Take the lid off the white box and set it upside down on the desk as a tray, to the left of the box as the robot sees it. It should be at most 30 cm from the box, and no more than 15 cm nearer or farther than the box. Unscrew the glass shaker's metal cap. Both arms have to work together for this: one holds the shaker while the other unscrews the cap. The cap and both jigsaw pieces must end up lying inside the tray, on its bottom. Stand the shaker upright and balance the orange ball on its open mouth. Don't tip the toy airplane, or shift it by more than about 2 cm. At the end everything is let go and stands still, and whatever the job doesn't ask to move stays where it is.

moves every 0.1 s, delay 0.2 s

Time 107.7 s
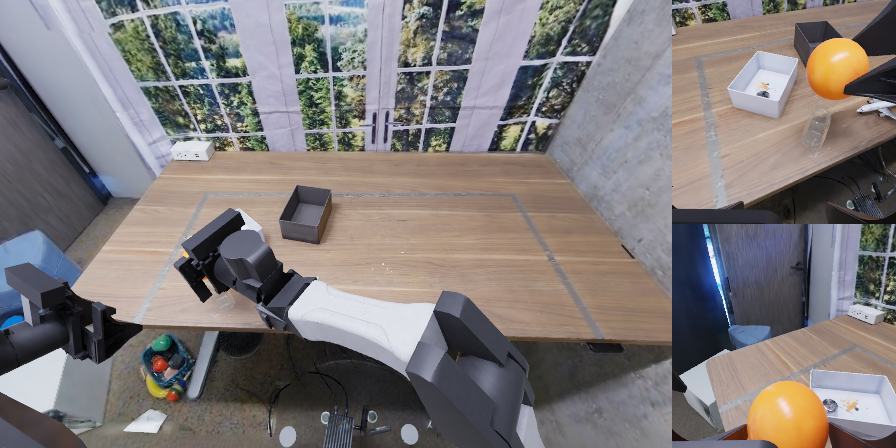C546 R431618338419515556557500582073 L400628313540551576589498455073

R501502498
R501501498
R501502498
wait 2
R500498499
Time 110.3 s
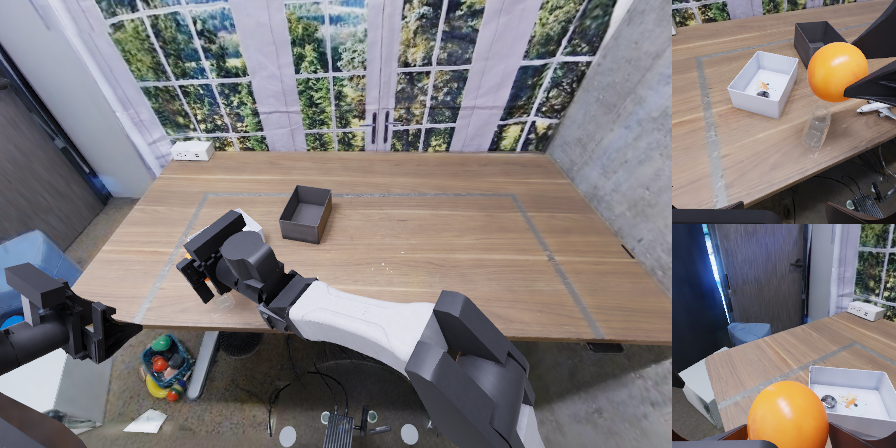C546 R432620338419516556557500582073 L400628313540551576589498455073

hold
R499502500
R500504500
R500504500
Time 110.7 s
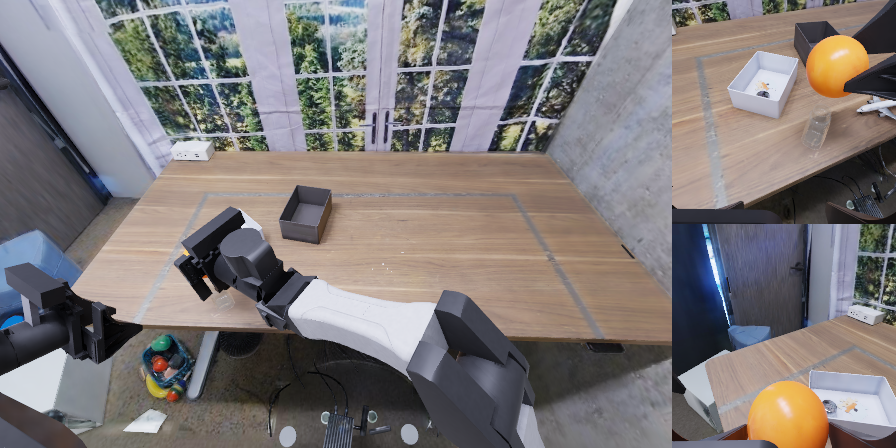C546 R431618338419515556557500582073 L400628313540551576589498455073

R500504500
R500504500
R500504500
R500504500
R500504500
R500504501
R500503500
R500503500
R500504500
R500503500
R500503500
R500506500
R500509501499500499500
R500509501
R499512501498500498500
R499515501
R499515501
R499517501498500498500
R499517501498500498500
R499515501
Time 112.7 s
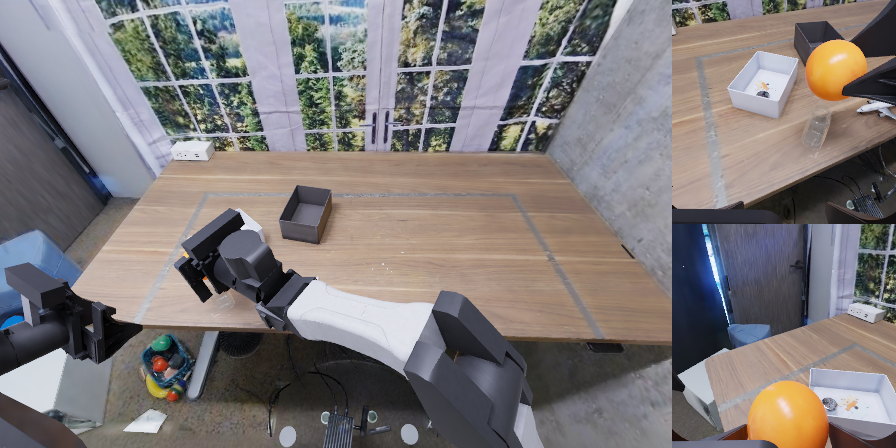C546 R431619338419516556557500582073 L400628313540551576589498455073

R499516501498500498500
R499517501498500498500
R499515501
R499516501
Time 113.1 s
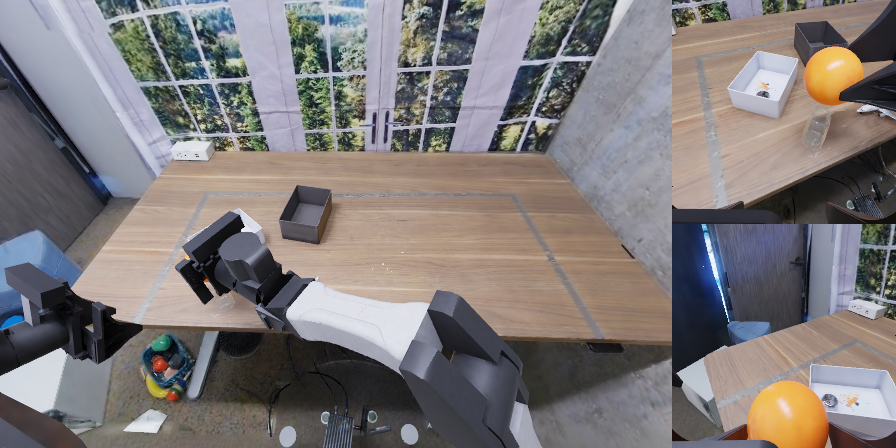C546 R431621338419517556557500582073 L400628313540551576589498455073

R499516501498500498500
R500515501
R500516501
R499516501498500498500
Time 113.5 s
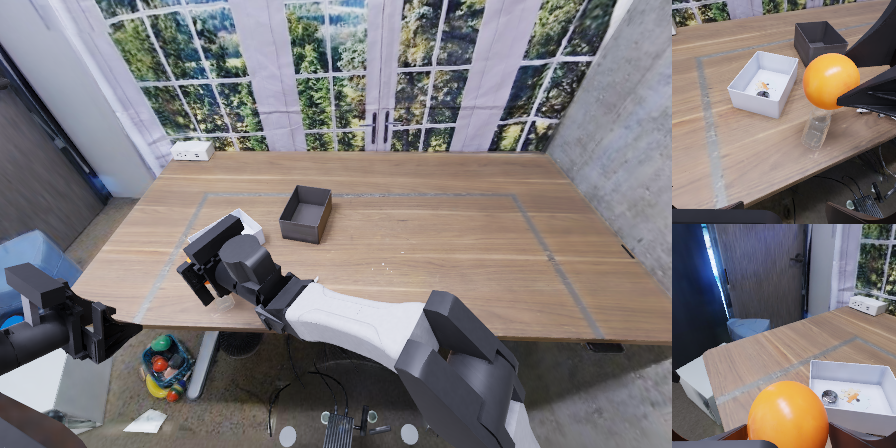C546 R431624338419518556557500582073 L400628313540551576589498455073

R500516501
R499517501498500498500
R500517501498500498500
R500515501
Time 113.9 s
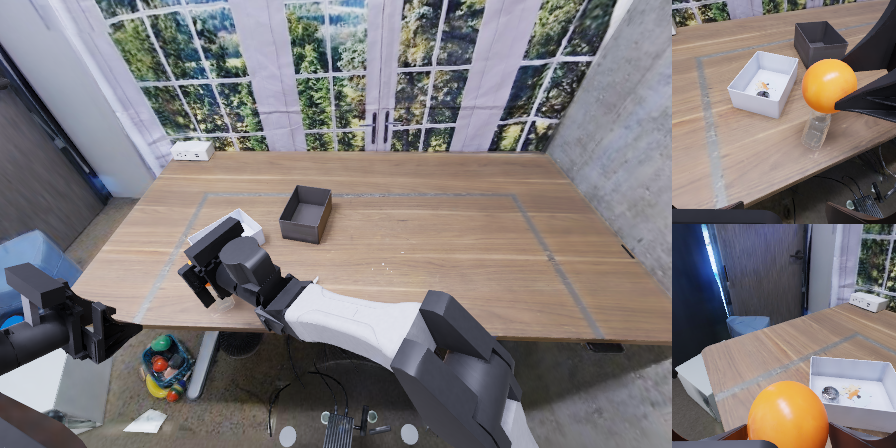C546 R431626338419520556557500582073 L400628313540551576589498455073

R500513501
R500512500
R500512500
R500511500
R500511500
R501511500
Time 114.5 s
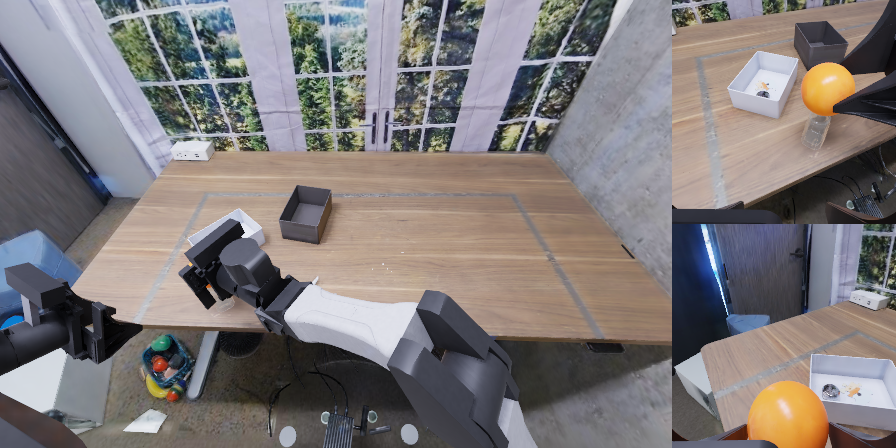C546 R430627338419520556557500582073 L400628313540551576589498455073

R501511499498500498500
R500500500500500500500
hold
hold
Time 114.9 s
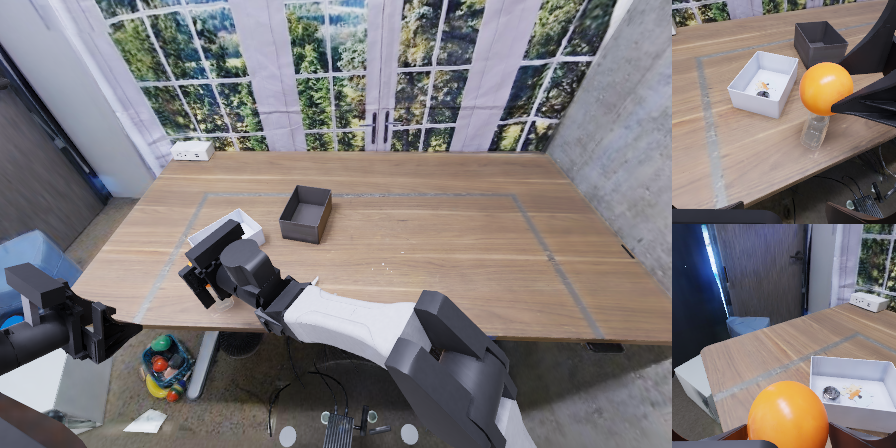C546 R430627338419519556557500582073 L400628313540551576589498455073

hold
R500500500500500500514
hold
hold
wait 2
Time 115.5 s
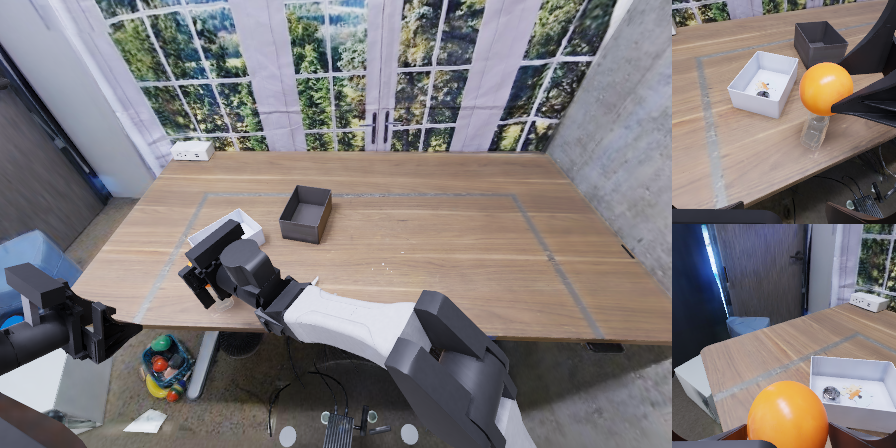C546 R430627338419519556557500582074 L400628313540551576589498455073

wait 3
R501502500
R501504499499500499500
R502508498
R504512498498500498500
R509514494498500497500
R514516490497500496500
R518512487497500495500
R518496488
R523475484501500501500
R526459482502500503500
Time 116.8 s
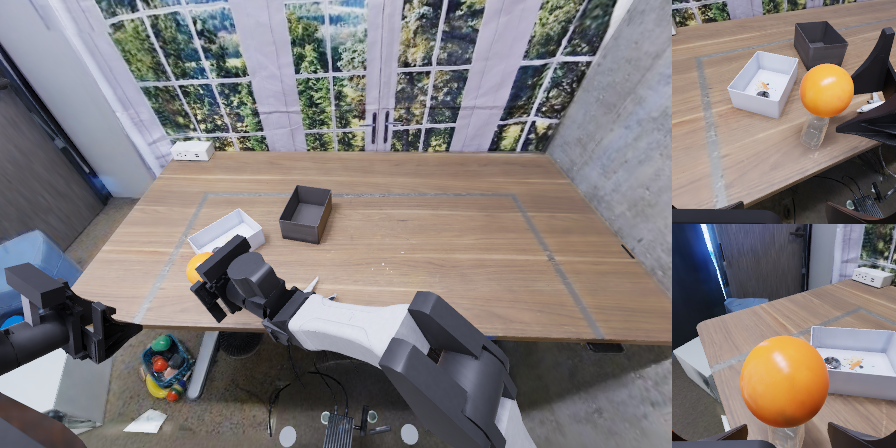C546 R434640335421529554557500582074 L400628313540551576589498455073

R524446483504500506500
R518439487506500508500
R515444489506500508500
R513454491505500507500
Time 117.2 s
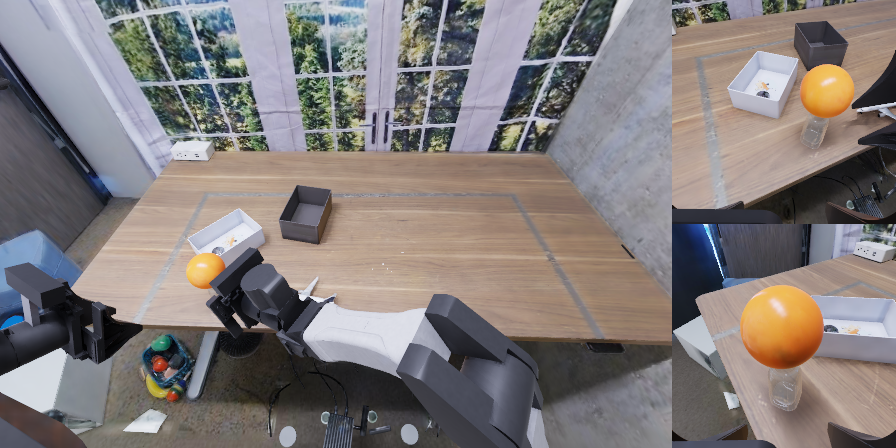C546 R443643330423536553557500582074 L400628313540551576589498455073

R512460492505500506500
R510461493505500506500
R508459494505500507500
R507457495505500507500
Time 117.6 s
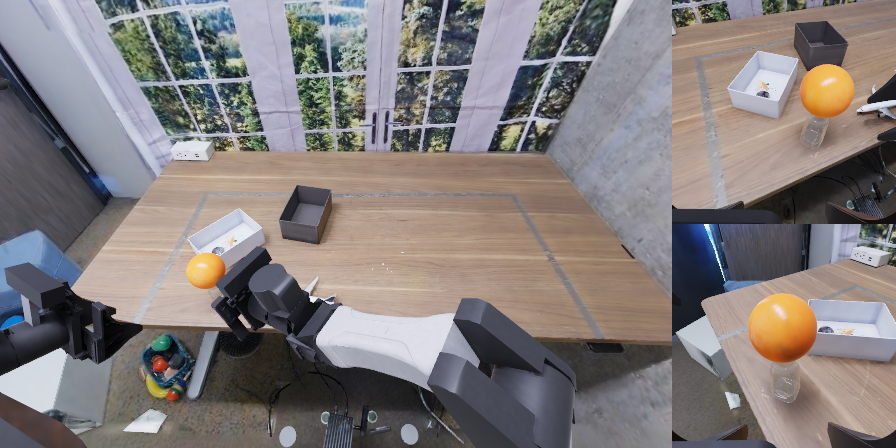C546 R447640327423536553557500582074 L400628313540551576589498455073

R507456495505500507500
R508457494505500507500
R506460495505500507500
R504463497505500507500
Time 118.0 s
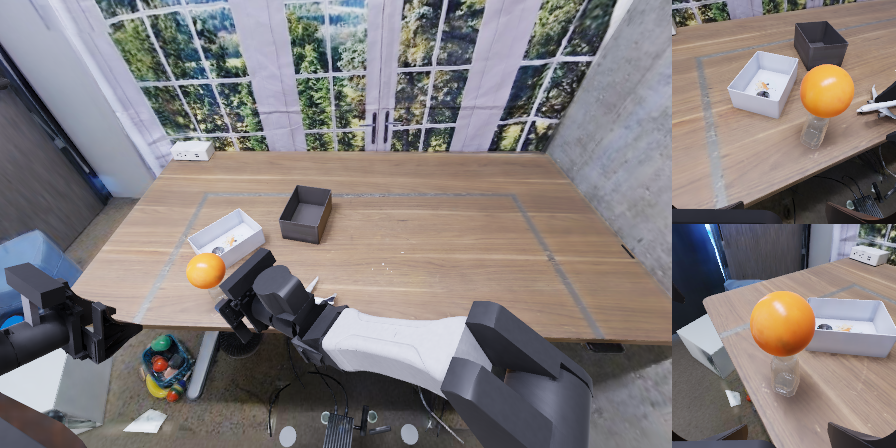C546 R449638325423536553557500582074 L400628313540551576589498455073

R502464498505500507500
R502464499505500507500
R501463499505500507500
R501462499505500507500
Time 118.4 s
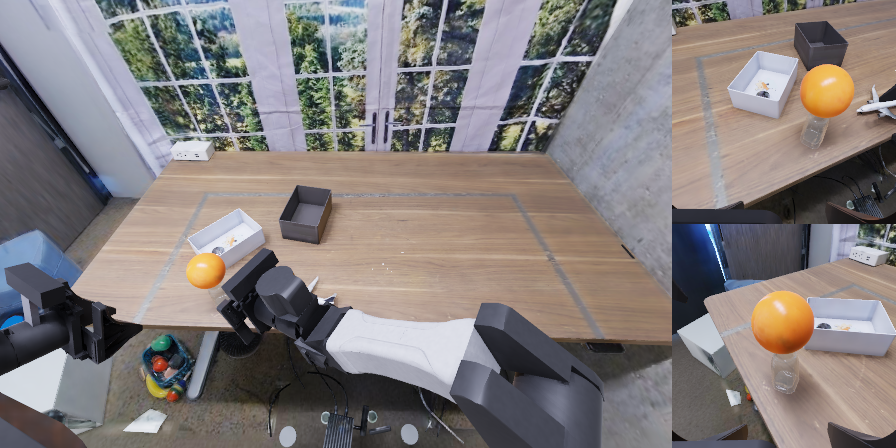C546 R450638324424537553557500582074 L400628313540551576589498455073

R500464500505500507500
R500471500504500506500
R499484500503500503500
R499496500
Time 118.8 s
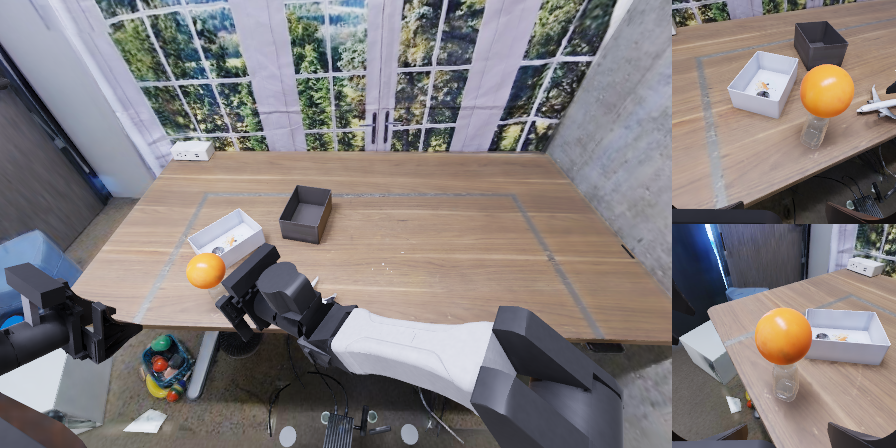C546 R451631324422532554557500582074 L400628313540551576589498455073

R500503500
R500504500
R500503500
R499502500
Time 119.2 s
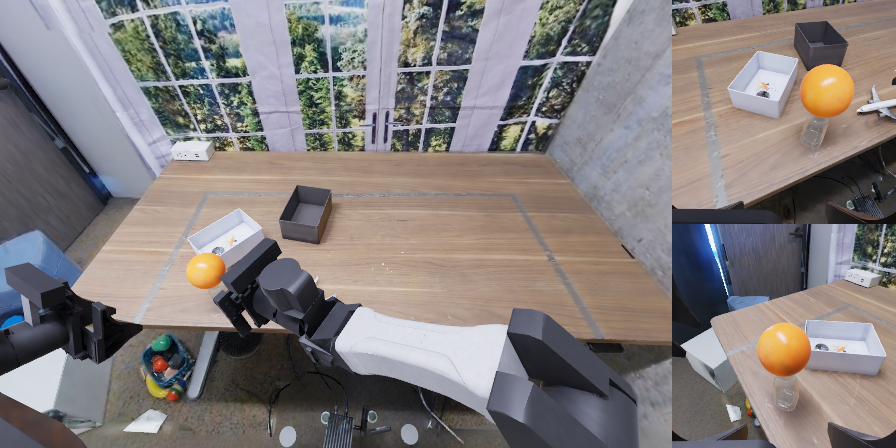C546 R450628324421529555557500582074 L400628313540551576589498455073

R499502500
hold
R500502501
R500502501
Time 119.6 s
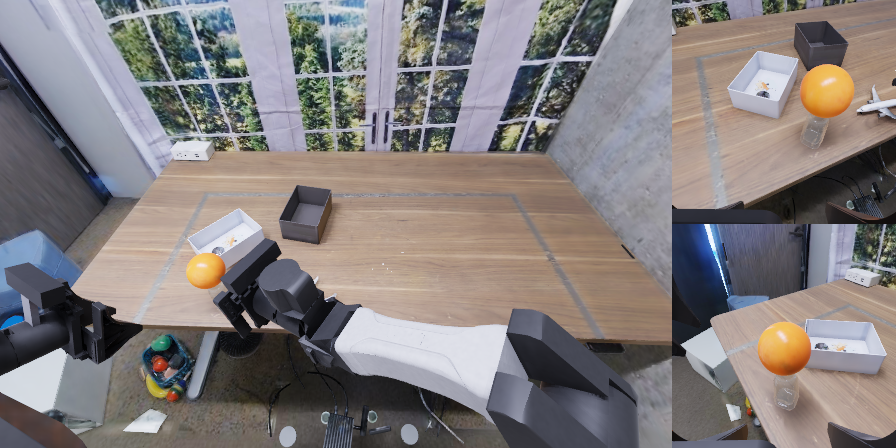C546 R450628324422529555557500582074 L400628313540551576589498455073

R500502501
R500502501
R500502501
R500502501
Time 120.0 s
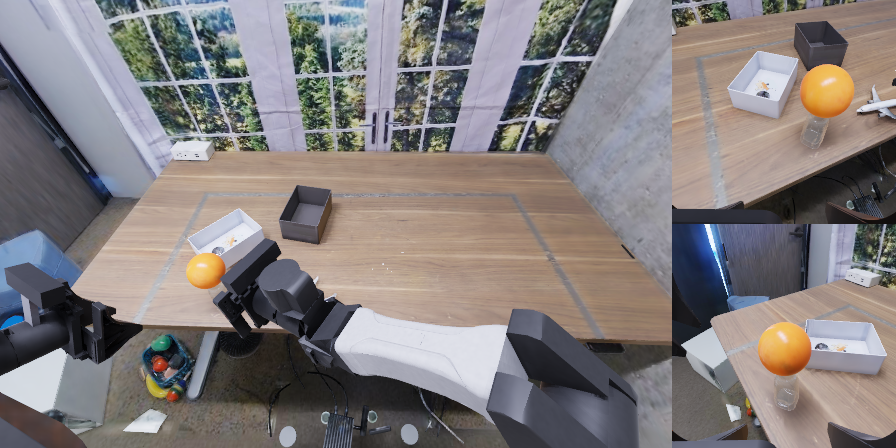C546 R450628324421529555557500582074 L400628313540551576589498455073

R500502501
R500502501
R500502501
hold
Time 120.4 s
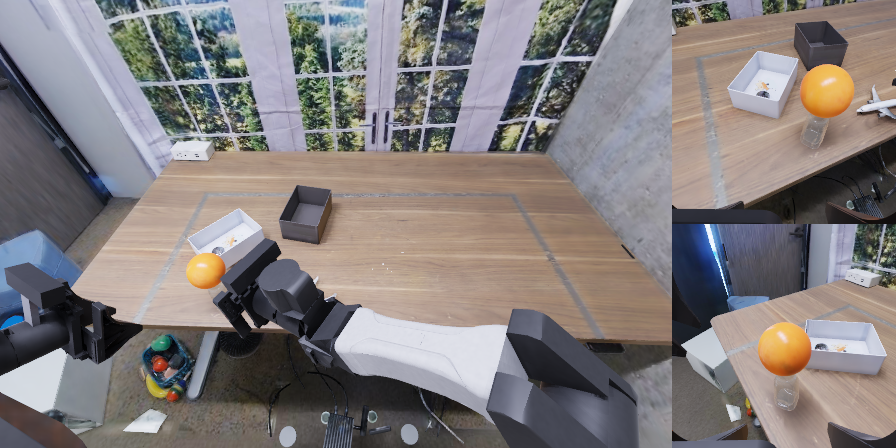C546 R450628324421529555557500582074 L400628313540551576589498455073

done
